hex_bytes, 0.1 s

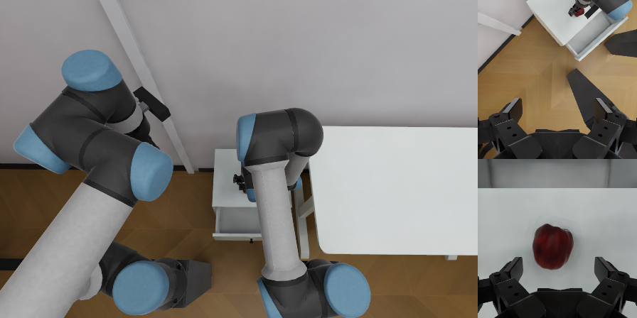R 53 1191 400, 0 100 0, -100 0 1, 85. L -231 582 279, 1 100 -2, 73 -2 -68, 85. Camera 983, 1 91 41, 100 -1 0

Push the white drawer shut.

8747FF8008297F07F1000800800800800800800004
